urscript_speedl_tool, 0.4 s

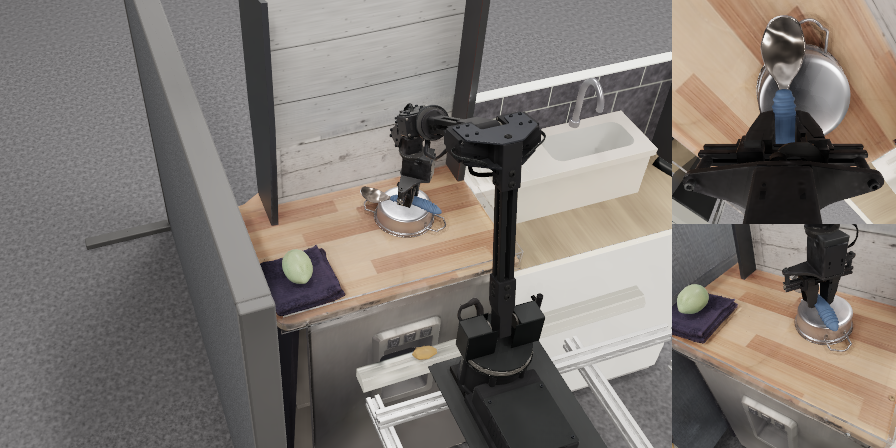R 113 911 976, 0 100 1, 34 -1 94, 20. Camera 978, 0 71 71, 100 0 0

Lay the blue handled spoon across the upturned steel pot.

speedl(in_tool([-0.003, 0.016, 0.035, 0.00, 0.00, 0.01]), a=5)
rq_move(198)
